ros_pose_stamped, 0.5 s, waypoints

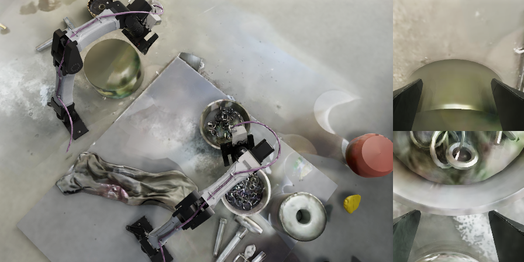R 493 -237 49, 15 55 -83, 95 -31 -4, 87. L 437 392 85, 24 1 -97, 10 -100 1, 87. Camera 246 -290 1242, 14 18 -97, 81 -59 1
right_pose: {position: {x: 0.4929, y: -0.2373, z: 0.0485}, orientation: {x: -0.778, y: -0.554, z: -0.228, w: 0.188}}
right_gripper: {position: 0.0870}
left_pose: {position: {x: 0.4373, y: 0.3921, z: 0.0851}, orientation: {x: -0.992, y: -0.049, z: -0.119, w: 0.000}}
left_gripper: {position: 0.0870}

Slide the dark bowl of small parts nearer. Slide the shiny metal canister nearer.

right_pose: {position: {x: 0.4920, y: -0.2048, z: 0.0530}, orientation: {x: -0.769, y: -0.558, z: -0.242, w: 0.199}}
left_pose: {position: {x: 0.4009, y: 0.3936, z: 0.0717}, orientation: {x: -0.993, y: -0.053, z: -0.108, w: 0.002}}
